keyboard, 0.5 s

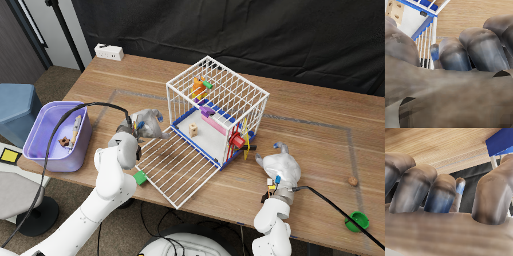R 270 818 492, -32 59 74, -90 5 -43, 60, tips -53 -135 220, -58 -216 221, -19 -163 137, 1 -168 131, 22 -172 125. L -103 728 536, 42 89 19, -42 1 91, 57, tips -48 130 216, -50 208 218, -11 152 137, 10 155 132, 31 158 127. Camera 880, 0 80 60, 100 0 0

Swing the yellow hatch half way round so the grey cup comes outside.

R> a54 f2 s25 i1 e8 x15 thumb 3 -7 0 index 4 7 0 L> z3
